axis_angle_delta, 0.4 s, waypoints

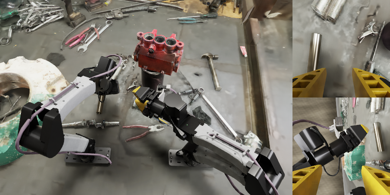R 190 14 231, 55 82 -15, -10 -11 -99, 57. L 290 152 125, 43 -2 -90, 13 -99 9, 37. Camera -183 -32 854, 51 1 -86, 3 -100 0

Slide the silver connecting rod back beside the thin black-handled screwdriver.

right rotation: -0.50 0.61 -0.62 0.1; gripper: 5.8
left position: 4.4 -3.0 -4.0; rotation: 0.04 -0.22 -0.97 37.8; gripper: 3.6
